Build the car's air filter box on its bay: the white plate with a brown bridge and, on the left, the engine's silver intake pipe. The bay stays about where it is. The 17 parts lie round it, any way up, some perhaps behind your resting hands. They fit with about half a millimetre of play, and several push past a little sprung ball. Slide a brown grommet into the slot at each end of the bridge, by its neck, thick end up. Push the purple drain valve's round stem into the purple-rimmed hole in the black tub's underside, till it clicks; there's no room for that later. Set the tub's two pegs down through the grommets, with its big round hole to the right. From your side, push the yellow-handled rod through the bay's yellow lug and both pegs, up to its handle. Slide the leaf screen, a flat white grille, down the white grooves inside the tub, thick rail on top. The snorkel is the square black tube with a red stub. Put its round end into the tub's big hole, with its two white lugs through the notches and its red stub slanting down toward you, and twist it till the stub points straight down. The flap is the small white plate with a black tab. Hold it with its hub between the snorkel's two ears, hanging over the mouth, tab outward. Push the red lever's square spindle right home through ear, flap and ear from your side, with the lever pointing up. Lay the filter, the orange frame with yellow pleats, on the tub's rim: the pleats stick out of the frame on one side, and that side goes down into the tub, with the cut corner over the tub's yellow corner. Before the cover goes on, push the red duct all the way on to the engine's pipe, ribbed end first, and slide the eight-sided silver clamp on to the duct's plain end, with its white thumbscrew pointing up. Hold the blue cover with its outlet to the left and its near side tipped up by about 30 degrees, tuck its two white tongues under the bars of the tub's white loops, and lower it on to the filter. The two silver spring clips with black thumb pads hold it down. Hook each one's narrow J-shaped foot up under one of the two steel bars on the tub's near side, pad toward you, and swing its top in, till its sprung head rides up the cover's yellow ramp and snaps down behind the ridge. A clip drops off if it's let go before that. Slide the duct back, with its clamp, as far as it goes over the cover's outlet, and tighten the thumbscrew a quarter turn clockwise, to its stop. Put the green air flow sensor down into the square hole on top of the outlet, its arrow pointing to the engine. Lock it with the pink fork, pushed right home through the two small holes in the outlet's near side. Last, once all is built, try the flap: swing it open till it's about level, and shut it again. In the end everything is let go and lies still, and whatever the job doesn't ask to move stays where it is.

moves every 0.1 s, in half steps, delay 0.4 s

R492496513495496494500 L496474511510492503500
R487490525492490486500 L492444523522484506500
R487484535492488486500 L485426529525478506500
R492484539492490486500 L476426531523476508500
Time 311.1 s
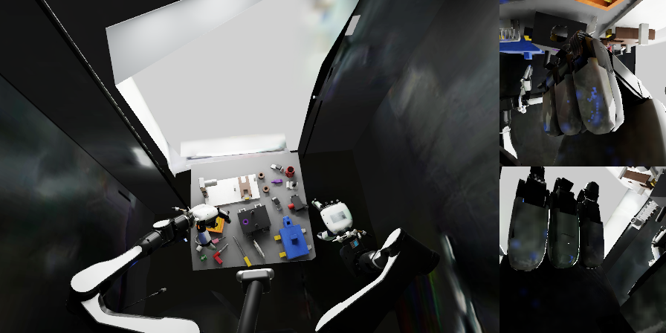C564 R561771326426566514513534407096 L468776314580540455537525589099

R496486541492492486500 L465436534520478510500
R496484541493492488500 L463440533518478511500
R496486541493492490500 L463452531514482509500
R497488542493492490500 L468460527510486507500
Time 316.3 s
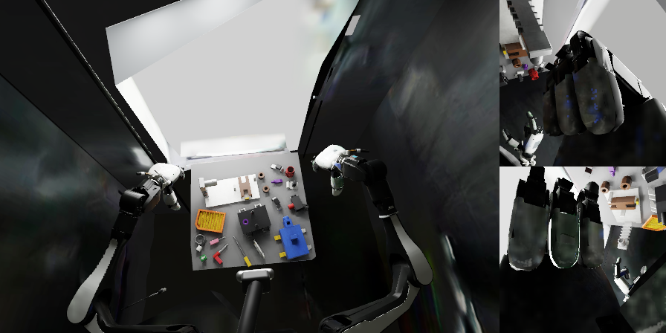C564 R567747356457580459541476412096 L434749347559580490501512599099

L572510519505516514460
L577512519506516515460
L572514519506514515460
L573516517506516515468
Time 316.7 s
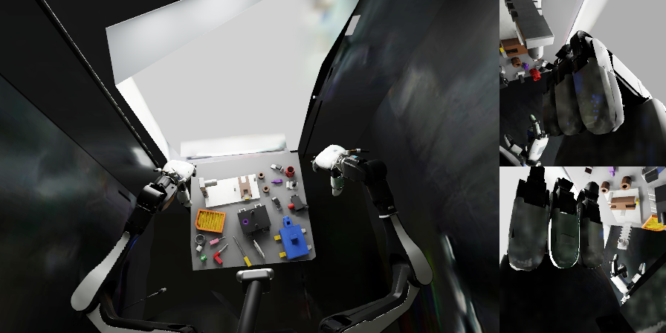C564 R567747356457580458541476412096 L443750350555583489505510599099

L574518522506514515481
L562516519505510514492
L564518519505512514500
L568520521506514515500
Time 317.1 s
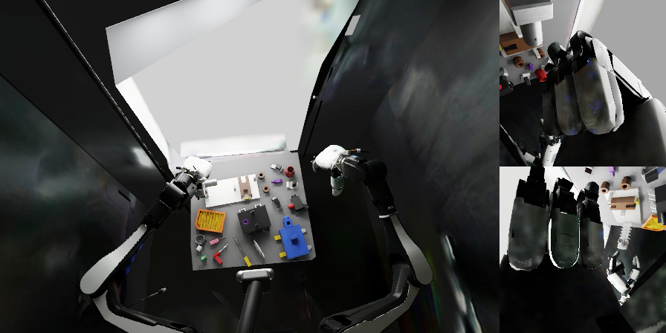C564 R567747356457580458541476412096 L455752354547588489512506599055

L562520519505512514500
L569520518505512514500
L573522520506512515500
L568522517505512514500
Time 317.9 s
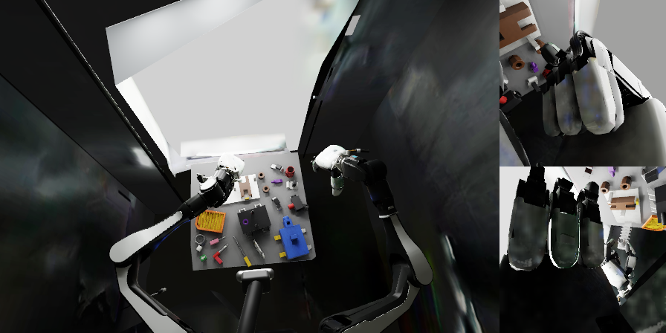C564 R567747356457580458541476412096 L479759362528596492527500596041

L568532521508514517500
L563532520509514516500
L566536518509516516500
L566542521508516517500
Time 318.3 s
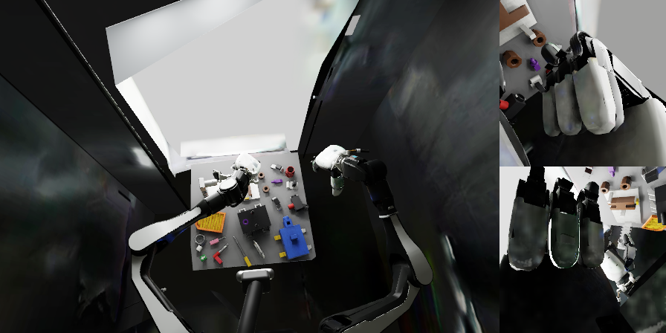C564 R567747356457580458541476412096 L492764365518598494536499593041

L556540518506514515500
L550542517506514515500
L540542517506512515500
L531538514506510511500
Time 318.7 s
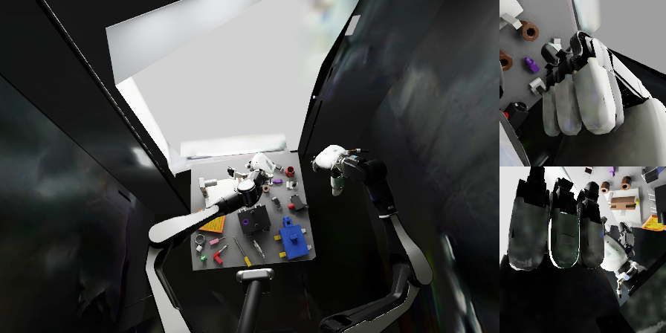C564 R567747356457580458541476412096 L503770370506600499545498589041

L524534512503506508500
L516530511
L510526510
L506516505
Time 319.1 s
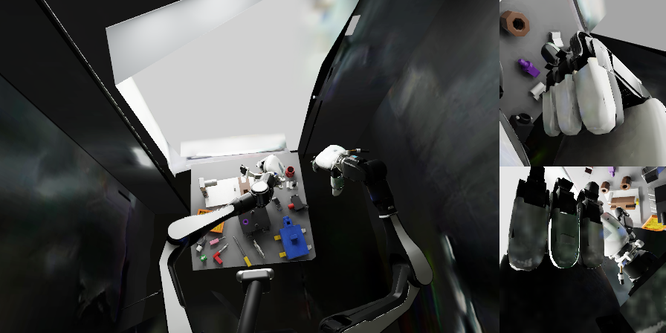C564 R567747356457580458541476412096 L510777373498600503551499586041

L504512505
L503512508
L500514507
L499516506
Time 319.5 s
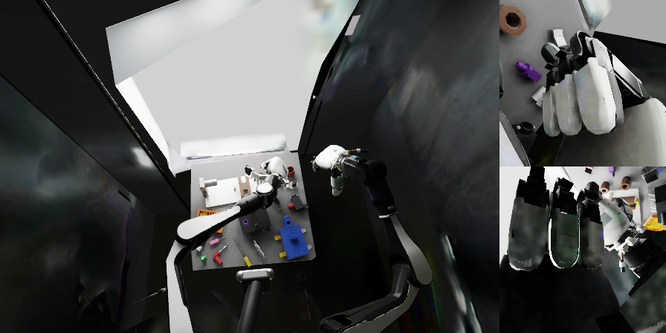C564 R567747356457580458541476412096 L513782374495600504553499585041

L501514504
L501506504
L501498504503502500500
L501496504
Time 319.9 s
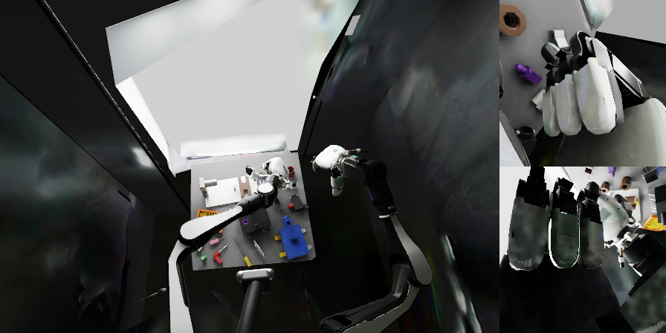C564 R567747356457580459541476412096 L513784375495600504553499585041

L498498504
hold
hold
hold
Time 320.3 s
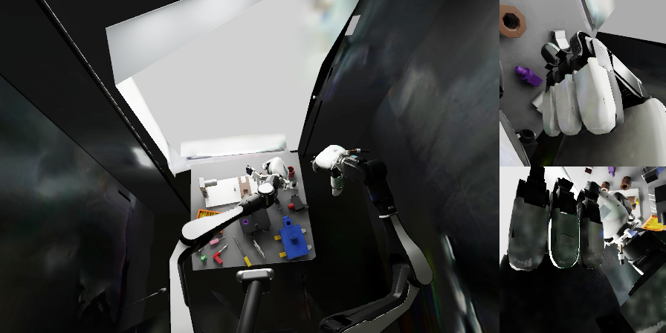C564 R567747356457580459541476412096 L514785376495600505554499584041

L490510507496504505500
L483518510494508509500
L484516509496504505500
L484514509
L487514510
L489512508
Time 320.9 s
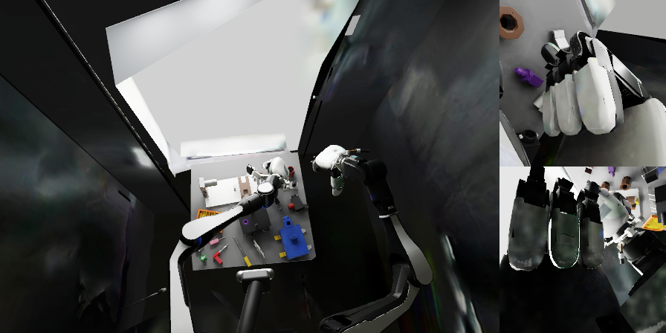C564 R567747356457580459541476412096 L513786377492600504558502582041

L488512507
L491512504
L491514504
L492512503
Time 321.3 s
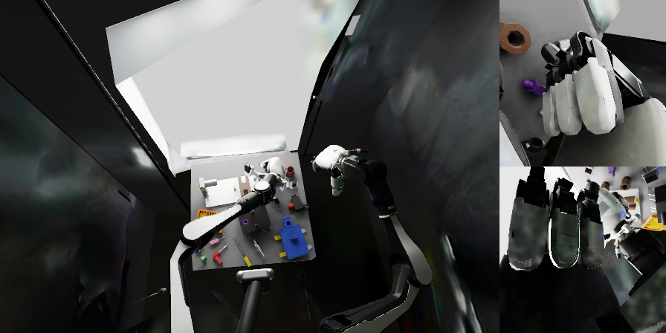C564 R567747356457580459541476412096 L511788378491600504558502582041

L495502504
L496496505
L496496505500500500461
L495498504500498500461
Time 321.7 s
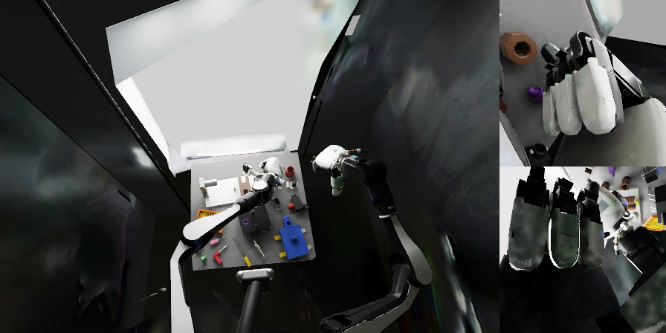C564 R567747356457580459541476412096 L509791379492600503558502581041

L497500502500498500478
L497500502500500500479
L497500502500500500479
hold
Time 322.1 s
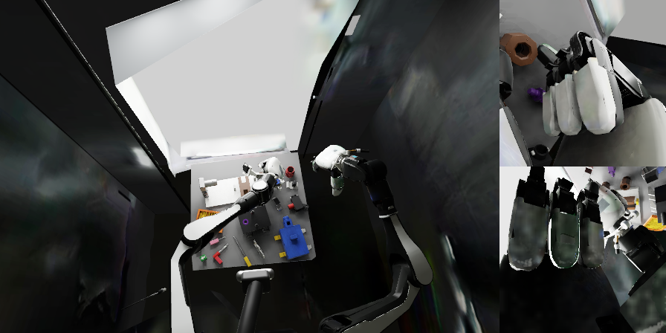C564 R567747356457580459541476412096 L509791379491600503558503581026

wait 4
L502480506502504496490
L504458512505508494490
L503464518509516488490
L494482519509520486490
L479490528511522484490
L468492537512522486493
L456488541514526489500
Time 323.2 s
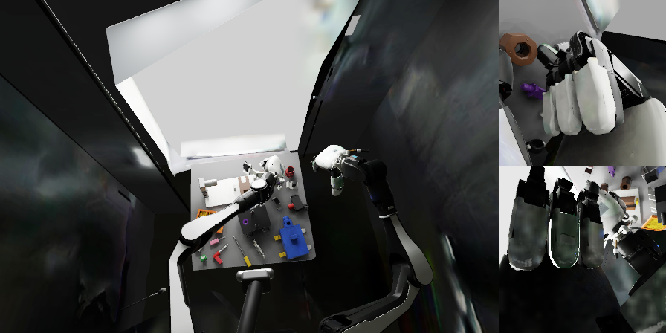C564 R567747356457580459541476412096 L511787380495600505562499579026

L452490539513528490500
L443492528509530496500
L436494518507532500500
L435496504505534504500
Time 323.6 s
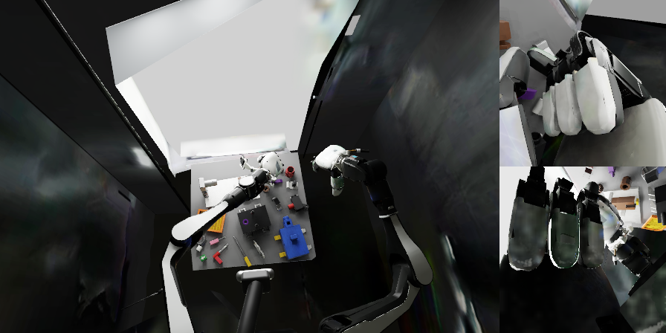C564 R567747356457580459541476412096 L510783386509599513575484564000

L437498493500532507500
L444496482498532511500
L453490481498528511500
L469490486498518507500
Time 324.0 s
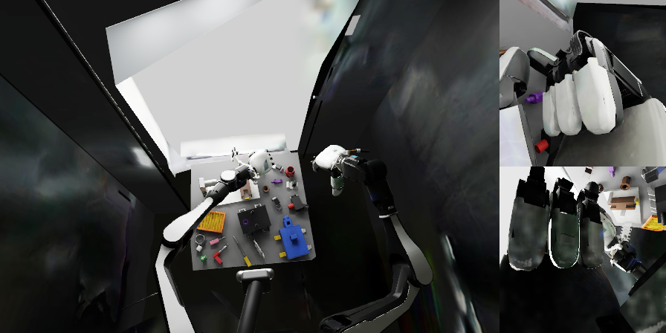C564 R567747356457580459541476412096 L501782390515598516587479545000

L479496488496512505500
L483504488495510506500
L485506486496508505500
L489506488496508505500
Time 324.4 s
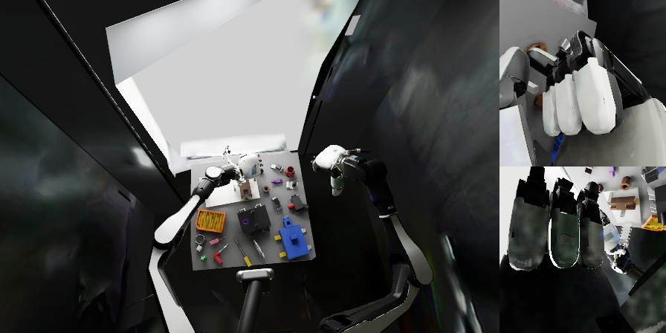C564 R567747356457580459541476412096 L492782386511599512595486528000

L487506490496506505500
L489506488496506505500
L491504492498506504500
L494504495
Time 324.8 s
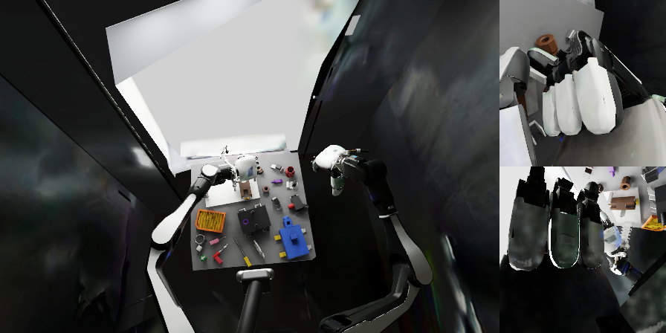C564 R567747356457580459541476412096 L490782384508599508597490523000

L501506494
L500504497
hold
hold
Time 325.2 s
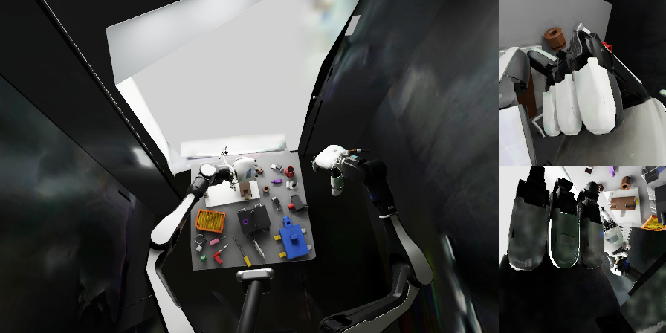C564 R567747356457580459541476412096 L488783382506600506598493519000

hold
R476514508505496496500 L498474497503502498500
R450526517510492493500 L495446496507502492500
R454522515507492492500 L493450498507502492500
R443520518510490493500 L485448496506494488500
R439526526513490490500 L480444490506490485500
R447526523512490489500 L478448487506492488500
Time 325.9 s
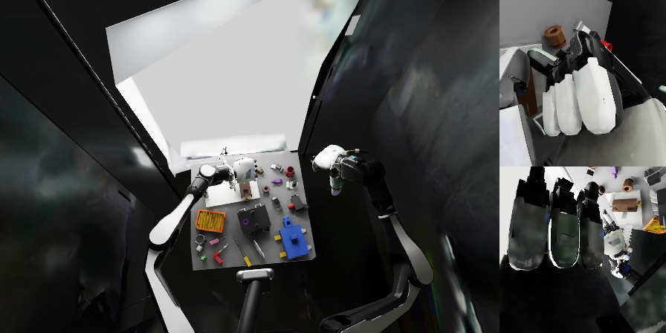C564 R566749357459582460540477411096 L488781381507600507598492518000

R438524524513488490460 L474452489505486486500
R432526526513488490460 L473454488504480485500
R438526521510490490460 L476462485502482486500
R435526527511490492468 L475462484500480487500
